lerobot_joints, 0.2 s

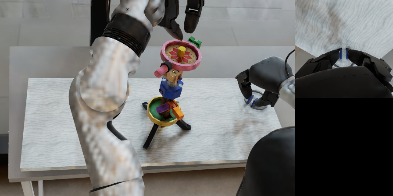R joints -60 -53 70 39 -17 -11 -1, 401 -198 98, -3 -2 -100, 79 61 -3, 15, tips -19 88 122, -17 111 114, -53 60 56. L joints -108 38 -73 46 -23 6 -51, 362 35 335, -25 -16 -95, 73 -68 -8, 22, tips 2 67 127, 1 96 130, 42 40 58. Camera -135 202 780, 61 -16 -78, -8 -99 14
{"right_j1.pos": -60.2, "right_j2.pos": -52.6, "right_j3.pos": 70.1, "right_j4.pos": 39.0, "right_j5.pos": -17.0, "right_j6.pos": -11.2, "right_j7.pos": -0.9, "right_grip.pos": 16, "right_thumb_x.pos": -18.6, "right_thumb_y.pos": 88.2, "right_thumb_z.pos": 121.9, "right_index_x.pos": -16.9, "right_index_y.pos": 111.0, "right_index_z.pos": 114.1, "right_middle_x.pos": -53.4, "right_middle_y.pos": 59.9, "right_middle_z.pos": 56.5, "left_j1.pos": -107.7, "left_j2.pos": 38.4, "left_j3.pos": -73.4, "left_j4.pos": 45.7, "left_j5.pos": -22.5, "left_j6.pos": 5.6, "left_j7.pos": -51.1, "left_grip.pos": 23, "left_thumb_x.pos": 1.8, "left_thumb_y.pos": 67.2, "left_thumb_z.pos": 126.9, "left_index_x.pos": 1.2, "left_index_y.pos": 95.9, "left_index_z.pos": 130.0, "left_middle_x.pos": 42.3, "left_middle_y.pos": 40.4, "left_middle_z.pos": 58.4}

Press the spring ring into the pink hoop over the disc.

{"right_j1.pos": -61.2, "right_j2.pos": -53.8, "right_j3.pos": 69.2, "right_j4.pos": 36.8, "right_j5.pos": -16.1, "right_j6.pos": -10.4, "right_j7.pos": 0.2, "right_grip.pos": 0, "right_thumb_x.pos": -18.6, "right_thumb_y.pos": 88.2, "right_thumb_z.pos": 121.9, "right_index_x.pos": -16.9, "right_index_y.pos": 111.1, "right_index_z.pos": 114.1, "right_middle_x.pos": -53.3, "right_middle_y.pos": 59.9, "right_middle_z.pos": 56.4, "left_j1.pos": -107.7, "left_j2.pos": 38.4, "left_j3.pos": -73.4, "left_j4.pos": 45.7, "left_j5.pos": -22.5, "left_j6.pos": 5.6, "left_j7.pos": -51.1, "left_grip.pos": 29, "left_thumb_x.pos": 1.7, "left_thumb_y.pos": 68.0, "left_thumb_z.pos": 126.7, "left_index_x.pos": 1.0, "left_index_y.pos": 95.1, "left_index_z.pos": 129.7, "left_middle_x.pos": 42.3, "left_middle_y.pos": 40.4, "left_middle_z.pos": 58.4}
